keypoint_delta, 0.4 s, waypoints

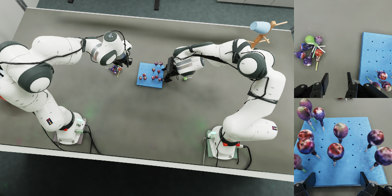R 135 1185 620, -66 74 11, 16 -1 99, 84. L -140 1063 628, 11 99 11, 99 -11 -4, 39. Camera 1206, 2 94 34, 100 -2 0

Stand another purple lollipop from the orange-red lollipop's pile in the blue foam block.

R501518500501501493501503502 L458534448488486571479480564
